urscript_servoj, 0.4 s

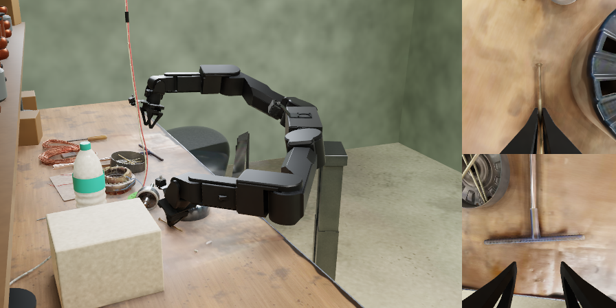R joints -108 35 108 -57 -107 15 77, 722 -260 132, 21 15 -97, 57 -82 0, 48. L joints 80 -79 -82 97 88 -25 -62, 524 381 15, 32 -31 -90, -69 -73 1, 5. Torso joints 40. Base. Camera 254 1788 756, 6 -94 -34, -100 -6 0
servoj([-1.8894, 0.6083, 1.8813, -0.9916, -1.8692, 0.2598, 1.3485]) # right
rq_move(131) # right
servoj([1.3987, -1.3724, -1.4387, 1.6919, 1.5317, -0.4390, -1.0794]) # left
rq_move(242) # left
set_torso([0.040])
set_base([0.000, 0.000, 0.0000])

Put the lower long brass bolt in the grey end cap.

rq_move(128) # right
servoj([1.5303, -1.3544, -1.3700, 1.8031, 1.6513, -0.2143, -1.2542]) # left
rq_move(255) # left
set_base([0.000, 0.000, 0.0004])
